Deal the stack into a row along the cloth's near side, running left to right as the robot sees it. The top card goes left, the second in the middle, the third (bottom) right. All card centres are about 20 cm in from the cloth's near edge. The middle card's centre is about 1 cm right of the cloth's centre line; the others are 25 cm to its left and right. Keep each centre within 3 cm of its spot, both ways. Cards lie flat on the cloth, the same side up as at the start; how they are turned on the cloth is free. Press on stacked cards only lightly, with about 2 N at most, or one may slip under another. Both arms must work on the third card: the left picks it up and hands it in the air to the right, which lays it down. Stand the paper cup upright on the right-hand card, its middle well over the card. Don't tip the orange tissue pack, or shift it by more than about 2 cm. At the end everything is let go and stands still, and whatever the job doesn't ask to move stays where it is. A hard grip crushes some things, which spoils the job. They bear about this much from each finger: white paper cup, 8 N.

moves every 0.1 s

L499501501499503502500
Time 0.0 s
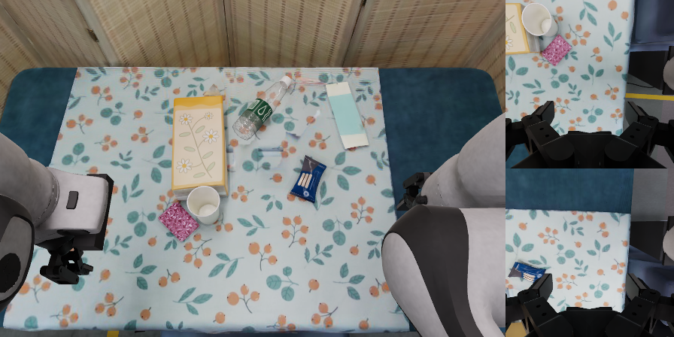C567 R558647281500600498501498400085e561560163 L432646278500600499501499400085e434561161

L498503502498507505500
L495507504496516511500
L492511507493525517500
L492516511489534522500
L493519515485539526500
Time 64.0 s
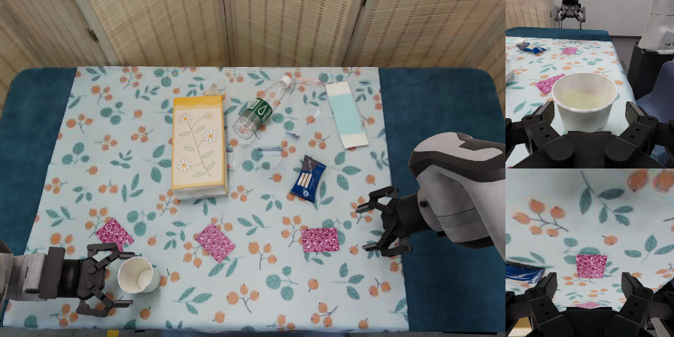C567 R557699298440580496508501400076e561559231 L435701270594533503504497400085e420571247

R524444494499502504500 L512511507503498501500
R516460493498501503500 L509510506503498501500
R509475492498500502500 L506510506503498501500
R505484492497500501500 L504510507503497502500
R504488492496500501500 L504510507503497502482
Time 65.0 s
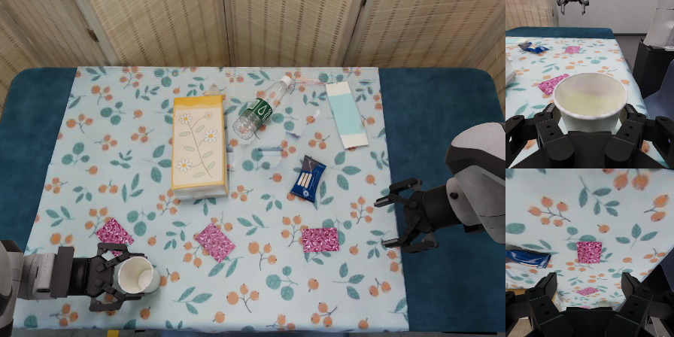C567 R562689297438579495507499400076e565556221 L438703271594534505505500400067e422572247

R502493498 L498503500
R500496498 L498503500
R499500498 L498502500
R498503498 L498501501
R498504498 L498500502
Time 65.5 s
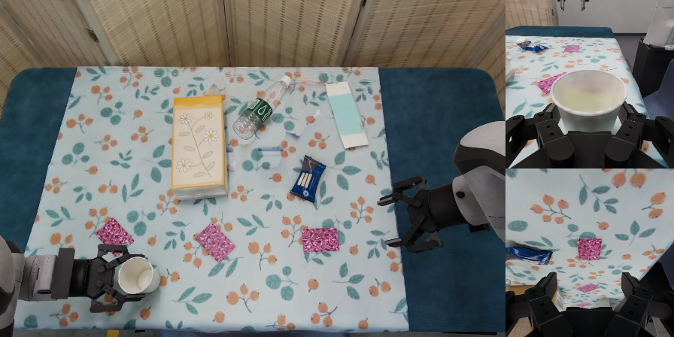C567 R563686297437578496506500400076e566555219 L438704271594535505505500400067e422572248

R498503498 L498499502
R499503500 L499499502
R499502501 L499495502
R500501502 L499492501
R500501502 L500488500
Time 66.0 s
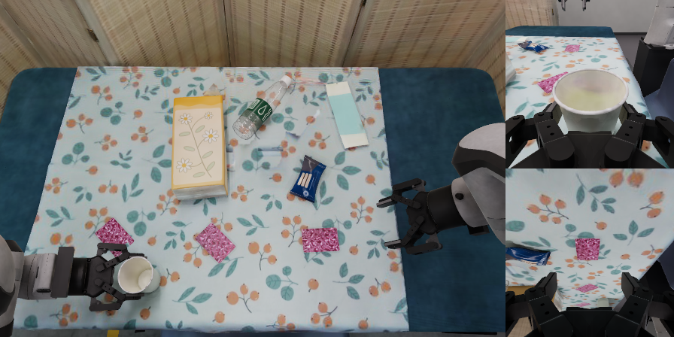C567 R563686296437578495506499400076e566555219 L437704272594535505505500400067e422572248

R500501502 L500483500
R500501502 L500475499
R500501502 L500466499
R500501502 L501464498
R500501502 L502465495
R500501502 L504471491
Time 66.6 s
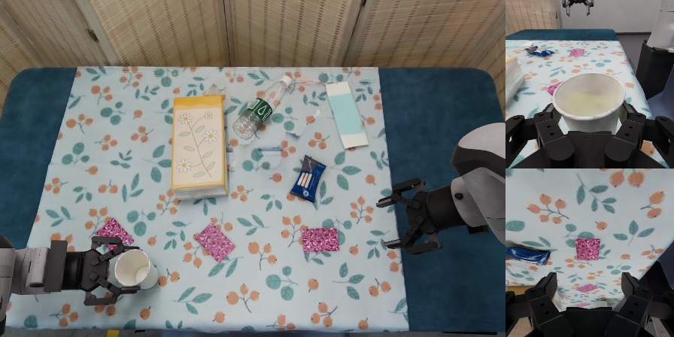C567 R562686296437578495507499400076e566555219 L436698275593535507506502400067e422569244

L504478488
L504484487497501499500
L504487486497501500500
L504488487497502500500
L503488488497502500500
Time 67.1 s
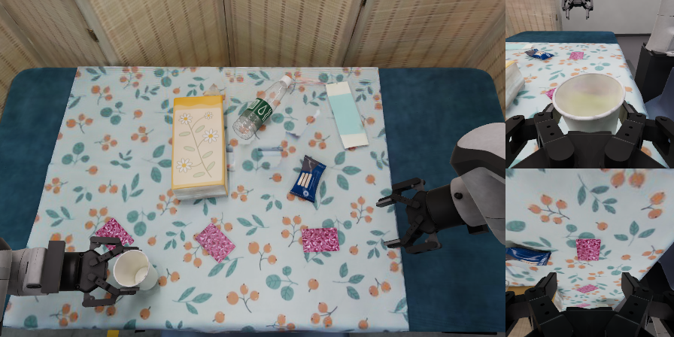C567 R562686296438578495507500400076e566555219 L437696273594534506506501400067e422567241

L503488491
L502490495
L501493498
L500498500
hold
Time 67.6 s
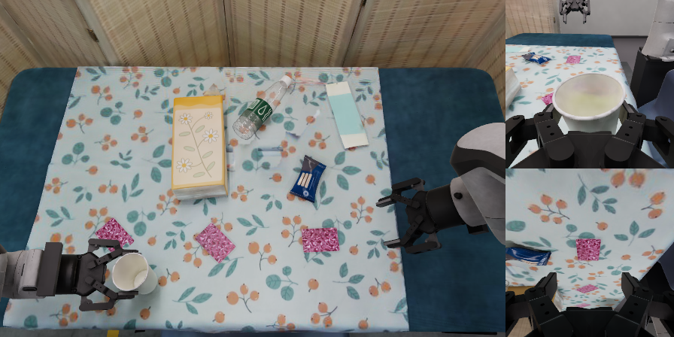C567 R562686296438578495507500400076e566555219 L438692271594534505506500400067e422564237

L499504500
L499504500
L499504500
L499503500
L499503500
L500503500
L500503500
L500503500
L506503502
L513503503
L534503508
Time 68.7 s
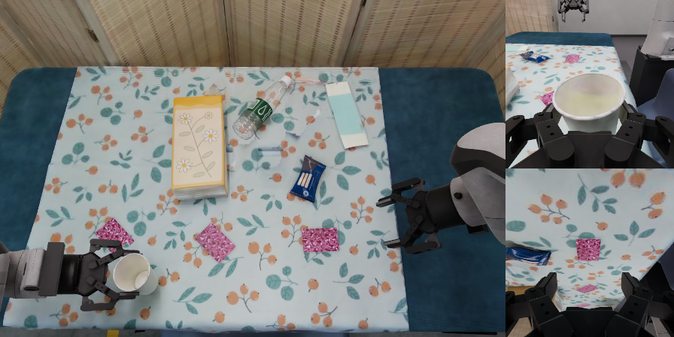C567 R562686296438578495507500400076e566555219 L439693271594535504504500400067e423564237

L552502513
L572501519
L585498521
L590495522501497500500
L589492522501496499500
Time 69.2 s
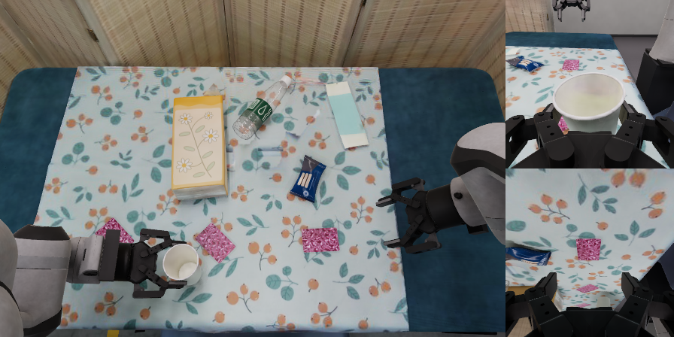C567 R562686296438578496507500400076e566555219 L465697278594535501502499400067e432564238

L587490522501496499500
L584489522501495499500
L583490522501495500500
L582490523501496500500
L583490526501496499500
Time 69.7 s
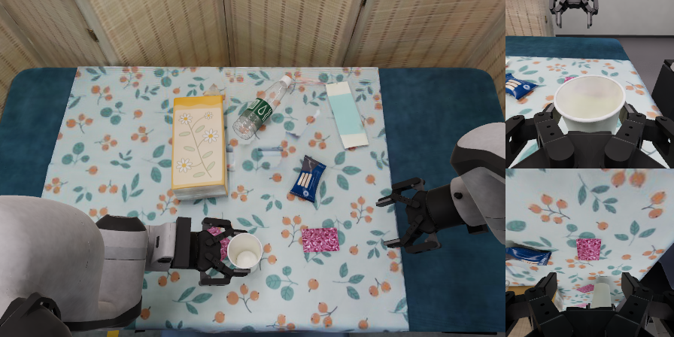C567 R562686297438578496507500400076e566555219 L497696284594535502502499400067e444564236

L583491529501496499500
L582493530501496499500
L581497529500497499500
L571502527500497499500
L562506526500497499500
